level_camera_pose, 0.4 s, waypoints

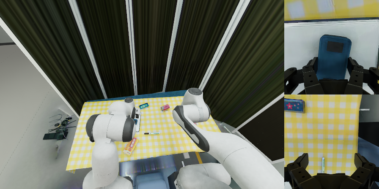R 278 770 409, 2 100 0, 9 0 -100, 85. L -121 1036 564, 0 100 -1, -12 -1 -99, 52. Camera 1071, -2 75 66, 100 2 0
R569692352502600500509500400085 L470759391500600499488499401052

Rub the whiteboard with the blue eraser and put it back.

L471758392500600500491500400012
